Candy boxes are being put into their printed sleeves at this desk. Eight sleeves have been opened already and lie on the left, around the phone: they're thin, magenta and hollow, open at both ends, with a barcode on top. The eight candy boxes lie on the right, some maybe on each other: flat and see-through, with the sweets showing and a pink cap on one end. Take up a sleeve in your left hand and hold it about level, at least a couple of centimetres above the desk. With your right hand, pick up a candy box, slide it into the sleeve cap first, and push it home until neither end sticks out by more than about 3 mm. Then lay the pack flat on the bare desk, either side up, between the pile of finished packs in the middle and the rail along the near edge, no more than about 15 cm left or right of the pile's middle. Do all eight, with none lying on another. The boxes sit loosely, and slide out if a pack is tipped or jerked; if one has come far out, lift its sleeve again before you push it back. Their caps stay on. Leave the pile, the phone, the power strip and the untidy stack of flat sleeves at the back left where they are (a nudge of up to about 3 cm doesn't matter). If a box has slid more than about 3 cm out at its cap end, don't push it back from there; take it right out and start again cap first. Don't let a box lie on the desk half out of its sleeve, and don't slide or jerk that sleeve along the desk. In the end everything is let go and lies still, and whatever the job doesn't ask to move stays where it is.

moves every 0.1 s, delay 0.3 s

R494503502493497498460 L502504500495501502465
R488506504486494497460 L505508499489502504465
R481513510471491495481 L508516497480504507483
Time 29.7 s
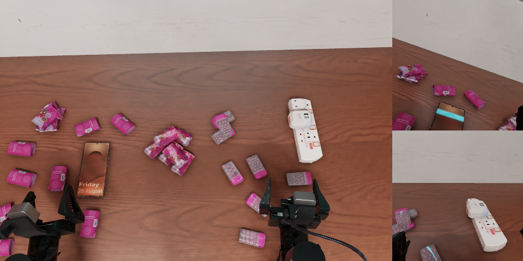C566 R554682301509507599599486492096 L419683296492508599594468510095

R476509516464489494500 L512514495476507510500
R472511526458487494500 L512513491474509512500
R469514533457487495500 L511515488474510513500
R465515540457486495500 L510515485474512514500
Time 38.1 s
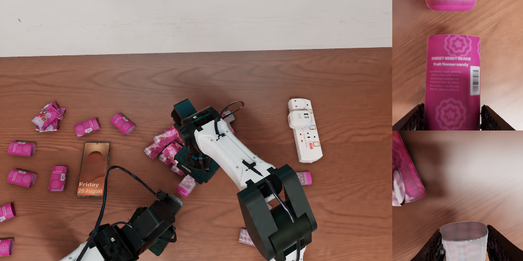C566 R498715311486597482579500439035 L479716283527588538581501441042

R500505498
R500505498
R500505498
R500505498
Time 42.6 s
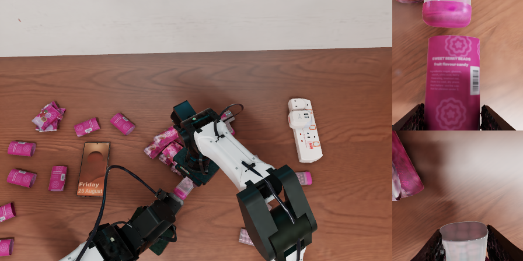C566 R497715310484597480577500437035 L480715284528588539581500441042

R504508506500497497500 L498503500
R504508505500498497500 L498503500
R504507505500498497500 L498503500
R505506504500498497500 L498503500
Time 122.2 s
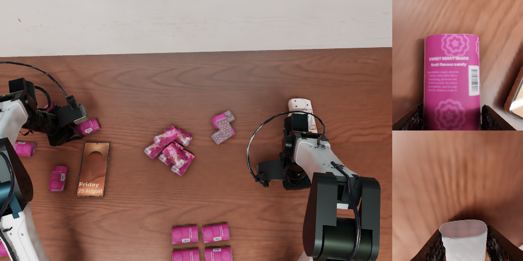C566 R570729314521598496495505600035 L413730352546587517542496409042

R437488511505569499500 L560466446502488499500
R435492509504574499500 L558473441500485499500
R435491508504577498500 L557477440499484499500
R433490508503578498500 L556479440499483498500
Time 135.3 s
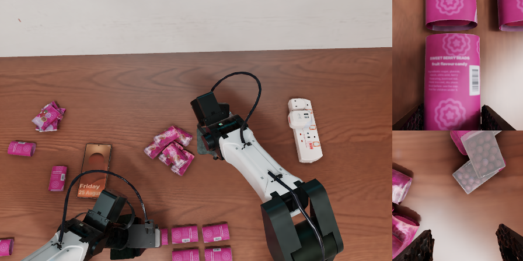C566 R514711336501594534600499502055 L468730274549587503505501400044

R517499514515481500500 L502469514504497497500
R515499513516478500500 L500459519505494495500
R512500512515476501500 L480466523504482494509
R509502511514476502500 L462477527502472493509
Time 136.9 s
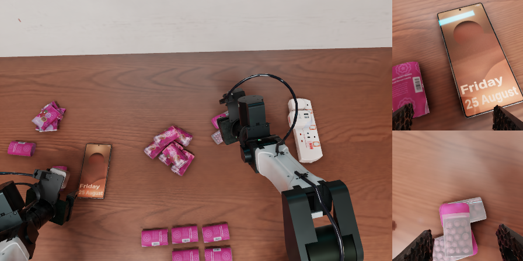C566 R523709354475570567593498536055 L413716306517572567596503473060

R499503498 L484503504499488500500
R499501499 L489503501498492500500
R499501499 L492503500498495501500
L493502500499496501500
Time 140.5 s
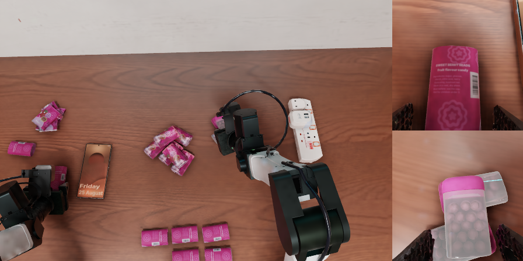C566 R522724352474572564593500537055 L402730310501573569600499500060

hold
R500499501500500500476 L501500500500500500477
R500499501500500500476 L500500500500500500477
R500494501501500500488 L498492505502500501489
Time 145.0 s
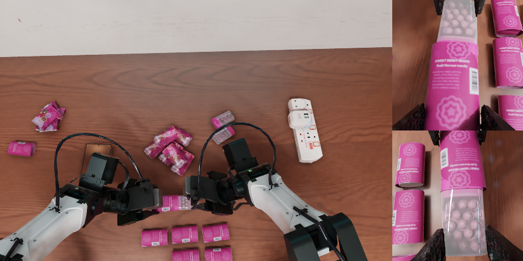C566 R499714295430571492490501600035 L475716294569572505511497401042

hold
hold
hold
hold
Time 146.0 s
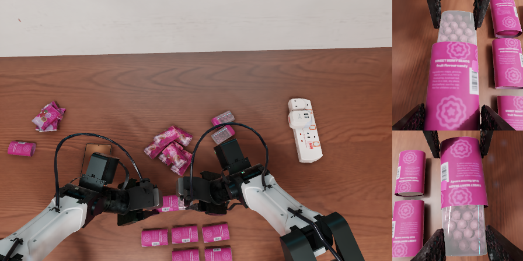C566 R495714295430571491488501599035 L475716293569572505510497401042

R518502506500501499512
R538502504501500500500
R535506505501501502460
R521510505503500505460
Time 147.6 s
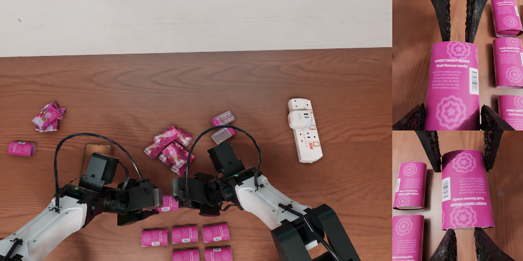C566 R490715294427567490488502599018 L475716294569572505510497401042

R502502504
R502502504
R502502503
R501501503
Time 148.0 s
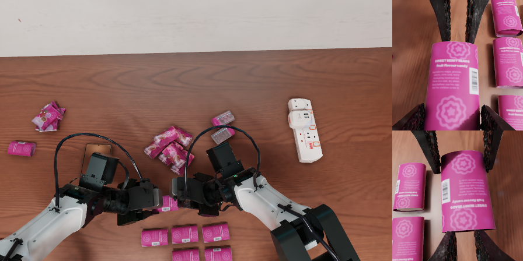C566 R490716294427568490489503599018 L475716294569572505510497401042

R501500502
hold
hold
hold
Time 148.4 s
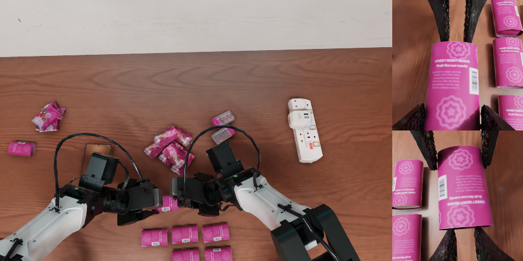C566 R490716295428569491490502599018 L475716294569572505510497401042

hold
R499499502
R499499502
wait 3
R504499500500499501500
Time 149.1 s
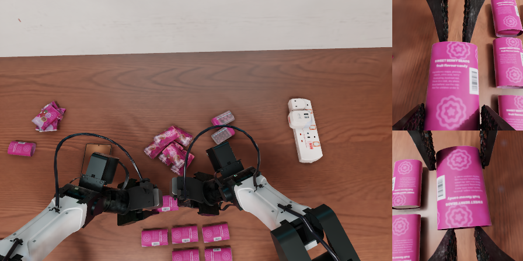C566 R490716295428569491490502599018 L475716294569572505510497401042

R508499500500499502500
R515495504502498502500 L500497499
R521491509503498503500 L500494498502500499500
R528494523504494495537 L499496487
R532499534505489487537 L497501475500500500500
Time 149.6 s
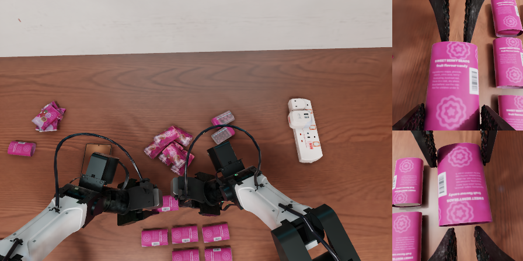C566 R492716295429570490490504599018 L475716294569572505510497401042

R532504553510482477518 L491510459497500501500
R534508563512477469500 L489516449496501502500
R529509563515474468500 L487517445496500502500
R527510557515474469500 L486518444495500503500
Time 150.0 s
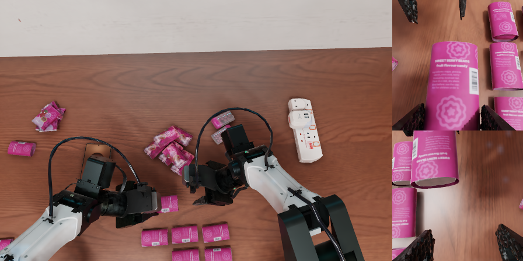C566 R500713302436575485487509599054 L475713291570571508510502401042

R522510536511482476500 L486518446495500503500
R516508520508490483500 L485520448495500503500
R510507506504495490500 L488522459496499503500
R506507501501497494500 L491525469497498503500
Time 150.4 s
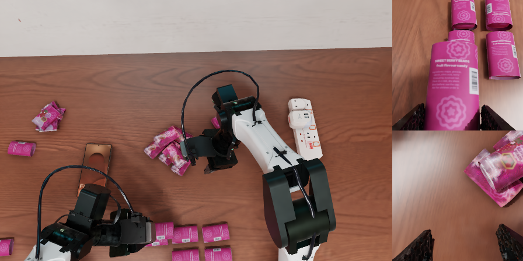C566 R506713322463592485468503595055 L472715274571570507508502400042

R503506499500497496500 L492531480494498504500
R502506499500497498500 L492536487492497505500
R501506499500497498500 L492533490493498505500
R500506498 L491531488494499505500
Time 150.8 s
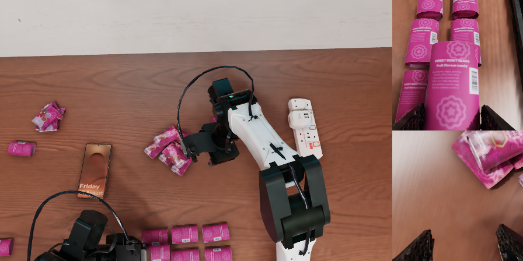C566 R509713326472595489464501593055 L471718263572569507507504400042

R500505498 L492522490496499504500
R500505498 L493517490496500504500
R501504499 L493514491496500504500
R501502499 L493512491496500504500
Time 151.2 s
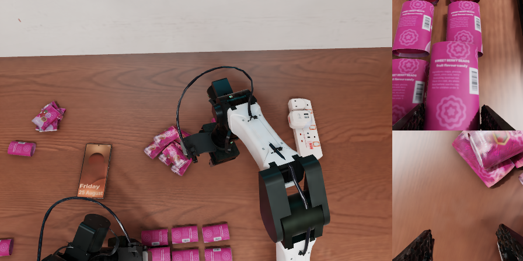C566 R510713326474596489463501593055 L471725262571570507508502400042

L494511491496500503500
L494511492496500503500
L494510492497500503500
L496506495
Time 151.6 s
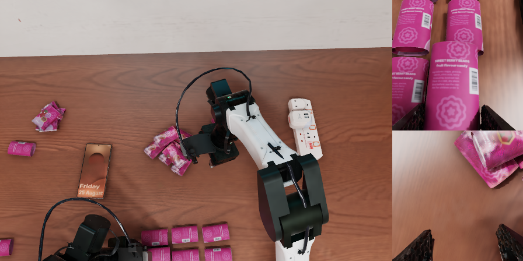C566 R510714326475596488462501592055 L470725262571570507508502400042

L498503498
L499502499
hold
hold
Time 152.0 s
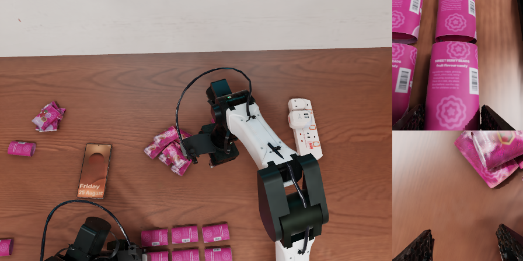C566 R510714326475596488462501592055 L469728260569572504508498400042

hold
hold
R502501504500499498500 L500500500500500500514
R504500508501498496500 L500500500500500500510
R508500520504495491500 L503490504502500499500
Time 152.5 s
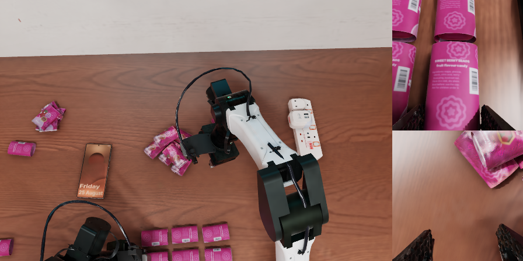C566 R510714326475596488462501592055 L469728260569573504508499400042

R510496532508492487500 L505482509503500498500
R513495539510490485500 L500471516504494498509
R515495541511488483500 L496462524504488497509
R516496540511488482500 L478470536504472497500
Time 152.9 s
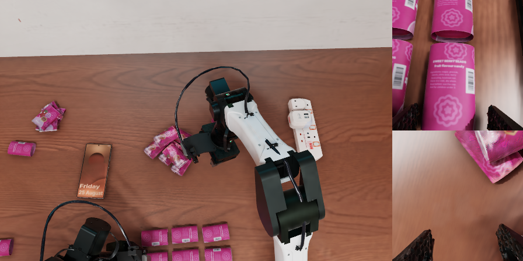C566 R511715327479597486460504592055 L469729259568573504508498400052

R516497539511488482500 L461482544501459498500
R513501531510490485500 L449488553501448499500
R511505524508492488500 L443490558501444499500
R508510515505495492500 L439495557498441498500
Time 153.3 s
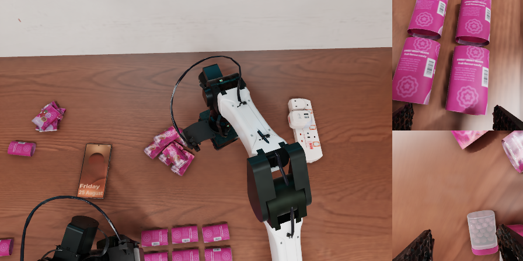C566 R514715338494600494452502588055 L465722262567573511519498402060

R504512513504497496500 L435500553494438497500
R501508508503498498500 L433498554494436495500
R501504504 L430493558495434495500
R501503501 L429491560497432495500
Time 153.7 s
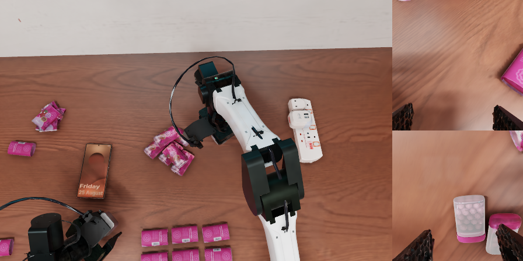C566 R517717344506600500445503584055 L447717281550569552569505428060

R501503501 L429487562500431496500
R501503501 L427487561502429496500
R501503501 L425487559503428497500
R501503500 L419484557505426499500
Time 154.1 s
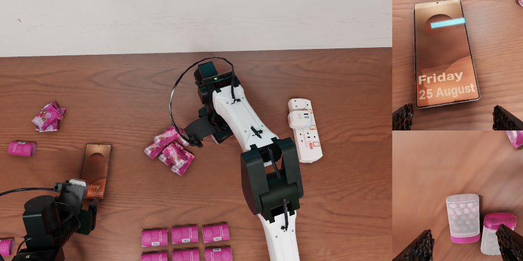C566 R517719346506600502444502583055 L426718301509572569599500488060

R501503500 L416483554506425501500
R500502499 L417483551508425503500
L418480552510426505500
L435484545511437507500
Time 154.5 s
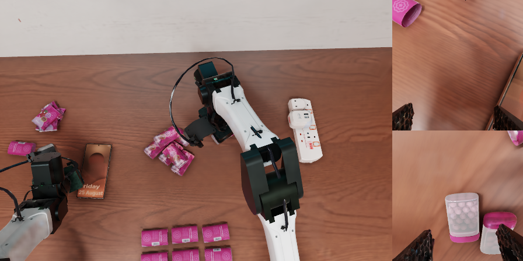C566 R517719347507600503444502583055 L405719318466577554586501552060

L450489538512448509500
L469494523512465508500
L479497515512478507500
L486495506509487506500
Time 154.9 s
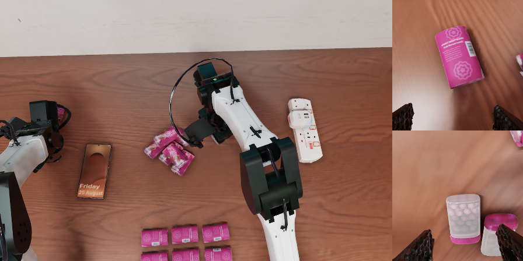C566 R517719346508600503444502583055 L384720332439578516536510593060

L488493504506491505500
L490493504504494505500
L491493504503495504500
L491493504503495504500
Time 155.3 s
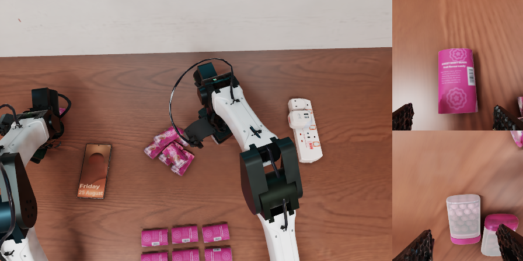C566 R517719346508600503444502583055 L380721336434575508517505598060

L491493504503496504500
L493495503502496504500
L495497501501498503500
L498498501
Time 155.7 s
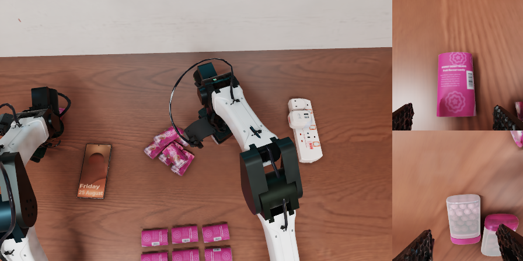C566 R517719346508600503444502583055 L379720337433574507514503599060

hold
hold
hold
hold
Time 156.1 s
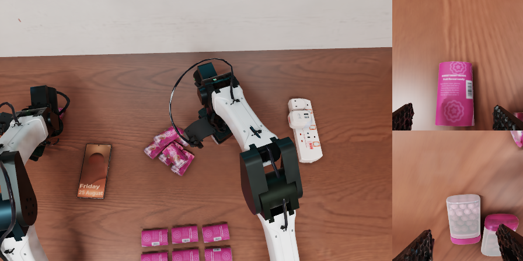C566 R517719346508600503444502583055 L378719337430571506512502599060

R500507501 L501512498499500499500
R500513502 L501523495
R501520500500503500500 L502531494
R501526499499505499500 L502536489496499499500
R502524497498502499500 L502530492496499499500
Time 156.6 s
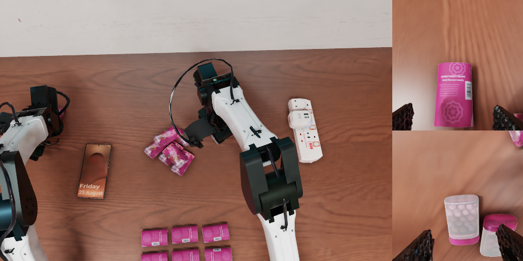C566 R517720347507600504444501583055 L378720338430571507511501599060

R501521498498499499500 L502521497
R501512498 L502512498
R501506499 L501506500
R501502499 L501501501
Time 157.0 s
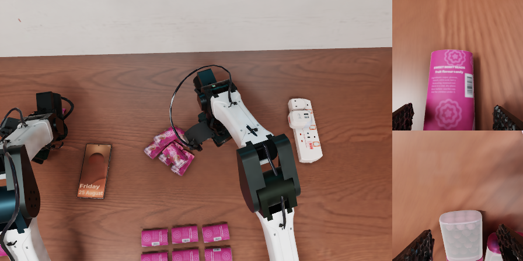C566 R517727347507600503445501583055 L378728337430571506511502599060

hold
hold
hold
hold
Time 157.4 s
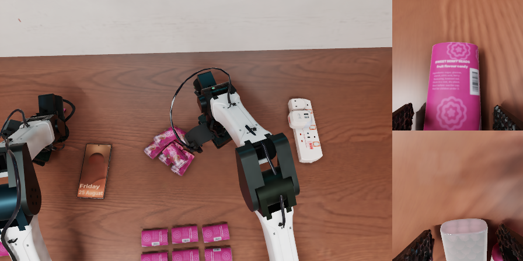C566 R517729347508600503444502583055 L378730337430572505510503599060

hold
hold
hold
hold
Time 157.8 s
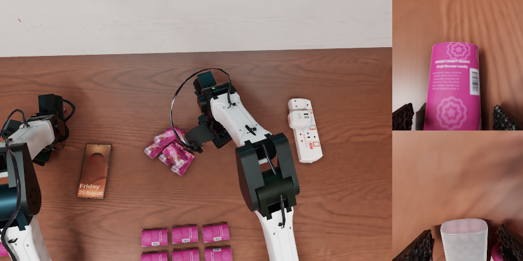C566 R517729347508600503444502583055 L378730337430572505510503599060

hold
R500500500500500500475 L501501500501500500476
R500500500500500500476 L501501500501500500476
R499490504502500501489 L501495498500500500489
R497480508504500501500 L501489497500500500495
R497471506504505501500 L510482498499505499495
R496462506505510502500 L519474499499511498495
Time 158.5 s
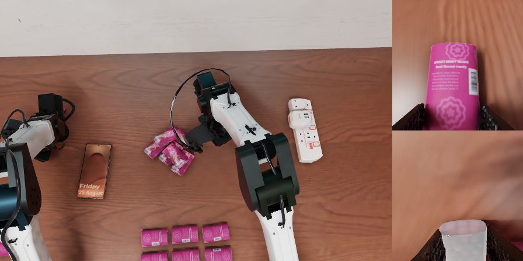C566 R517729347508600503444502583035 L377730338430571506510502599042

R494465497505527501506 L536469490500522498505
R491469489504541501500 L552468482502533498500
R486469485505555502500 L565474471500542499500
R482469483506563503500 L570483462496547500500
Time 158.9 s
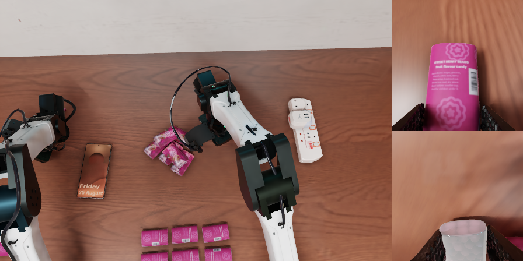C566 R518728346509600501445504584035 L378729337431572506511503599042

R483470482506569502500 L572490457494550501500
R484472480505572502500 L573492457494552502500
R484474480505573502500 L574493458495552502500
R484474479505574502500 L575493458496552502500
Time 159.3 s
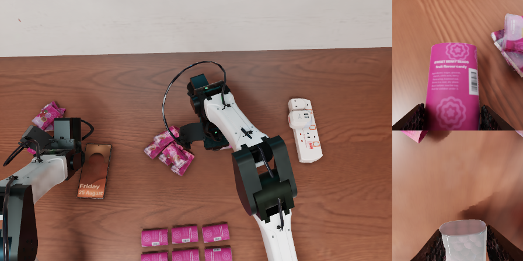C566 R515725339512599495493506600035 L399721329440570538551497586042

R482473480505574502500 L574496456496552502500
R481473482505574503500 L574497455496552502500
R481474481505574503500 L574497455497552502500
R482475480504574503500 L574498453498552502500
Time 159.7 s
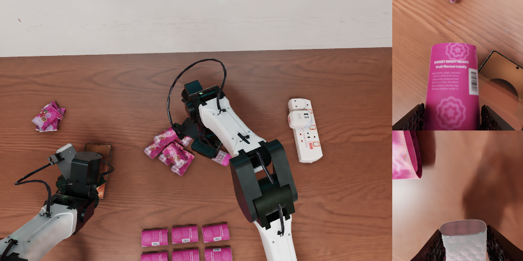C566 R512723332510599490557503582035 L423718316465571561586500550042

R481475480503574503500 L573498452498552502500
R481475481503574503500 L572499451498551501500
R481475481503573503500 L574493453500551500500
R481475480502573503500 L576489453501551499500
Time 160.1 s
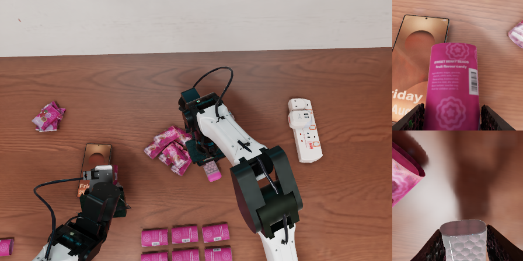C566 R509721323505599486596499528035 L447715304499571570600501500042

R483480481502561502500 L566494458501545500500
R485486481502549500500 L557496464501539500500
R485488481502532501500 L532504479500523500500
R484487481503520502500 L510512489498511500500
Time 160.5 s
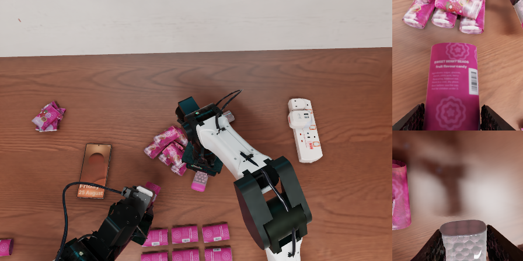C566 R505719316498599487592497462035 L470713292533572562588501452042

R487483490504512503500 L501510494498505500500
R491482498504508503500 L498508492498504500500
R495483503504506503500 L498507491498504500500
R496483504504504504500 L498506492498504500500
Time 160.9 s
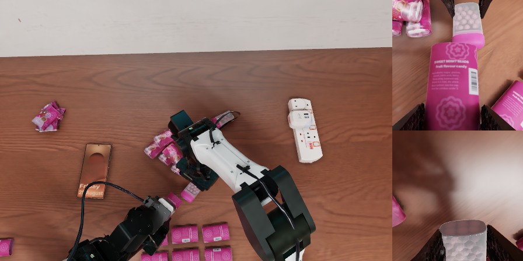C566 R501720308497599487577494437035 L479714287544572554576502435042

R496483504504503504500 L499506492499504500500
R496484503504503504500 L499505492499504500500
R496486503504502503500 L499504494499503500500
R498491502502502502500 L500500496
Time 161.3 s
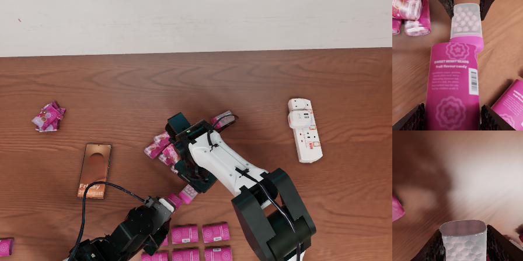C566 R501720308497599487575494434035 L479715287544572553576502435042

R499497501 L501498498
hold
hold
hold
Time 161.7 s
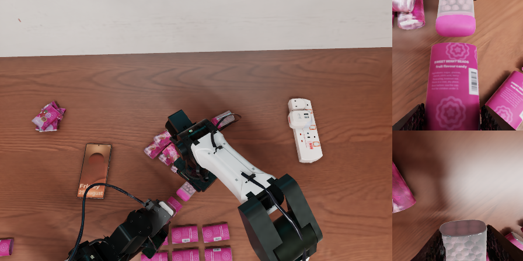C566 R500716308494599491574498432035 L479716285545573551574501433042

hold
R497501498
R495502494
R491502490
R489501487
R488500486
R488500486
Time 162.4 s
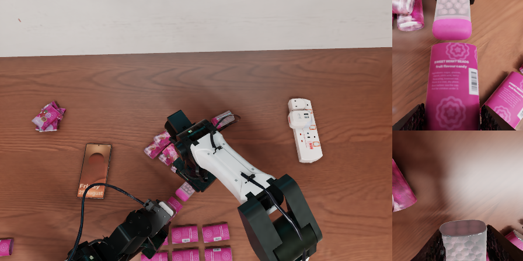C566 R499716308493599491573498432035 L479716285546573551574501433042

R492501490
R495501494
R499501497
R500500498
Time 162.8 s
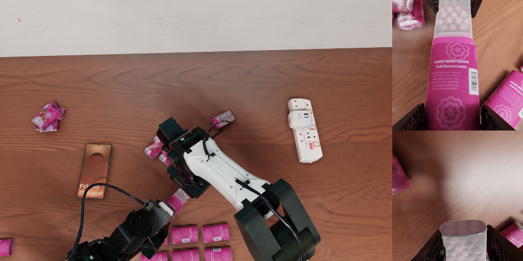C566 R495716304494599491574498432035 L479716285545573551574501433042

R499500498
hold
hold
hold
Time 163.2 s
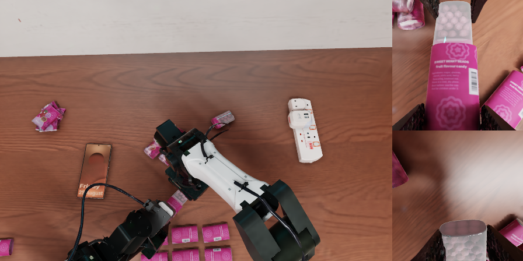C566 R495716303494599491573498432035 L479716285545573551574501433042

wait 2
R494500493
R488500486501499501500
R487500485501500501508
R490500488
